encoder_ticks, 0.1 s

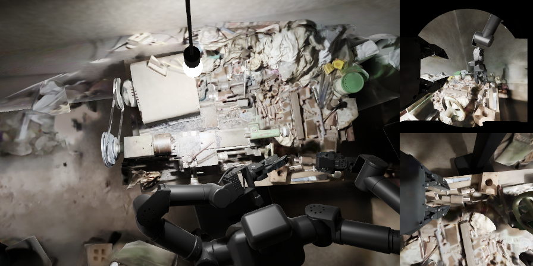R joints -23 -133 62 -139 -41 10 33, 200 -417 98, 5 18 -98, 95 -30 -1, 51. L joints 58 144 68 -149 5 27 -2, 277 -173 341, 20 -92 -33, 13 36 -92, 57. Camera 370 152 1490, 8 -2 -100, -24 -97 0
1783,529,2753,465,1578,2158,2421,51,2710,3683,2821,356,2100,2355,2025,57

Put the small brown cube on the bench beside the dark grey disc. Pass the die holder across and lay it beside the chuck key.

done
